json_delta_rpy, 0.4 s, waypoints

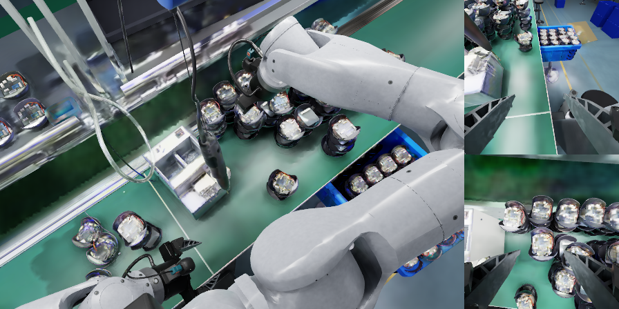R 357 -417 198, 31 2 -95, 8 -100 1, 72. L 125 -91 107, -6 -70 -71, -100 9 0, 81. Camera 45 -114 841, 32 -24 -92, -61 -79 -1

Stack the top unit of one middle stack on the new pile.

{"right": {"position": {"x": 19.2, "y": 1.8, "z": -53.3}, "rotation": {"roll": 0.5, "pitch": 0.3, "yaw": 0.6}, "grip": 0.89}, "left": {"position": {"x": -0.2, "y": 0.0, "z": -0.1}, "rotation": {"roll": 0.0, "pitch": 0.0, "yaw": -0.1}, "grip": 1.00}}
